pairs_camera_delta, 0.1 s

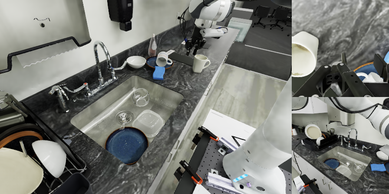R 288 -277 904, -14 71 69, -92 16 -36, 50. Camera 543, 5 -75 -66

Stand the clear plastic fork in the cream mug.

position x=-61 y=+42 z=-50 rotation rx=-0.3 ry=+3.7 rz=+3.3 grip=+1
